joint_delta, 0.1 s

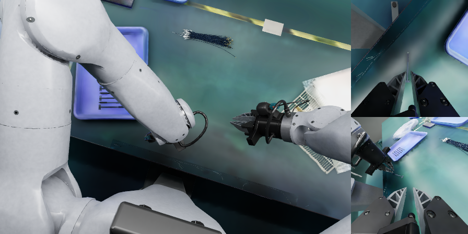R joints -146 67 82 -113 110 -30 34, 294 -124 123, 0 71 -70, 87 -35 -35, 14. L joints -19 -82 54 -123 32 -13 -34, 221 47 45, 0 -1 -100, 70 71 -1, 11. Camera 146 15 855, 15 4 -99, 29 -96 0

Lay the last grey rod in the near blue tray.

R500500500500500500500499 L507496502505506501501501
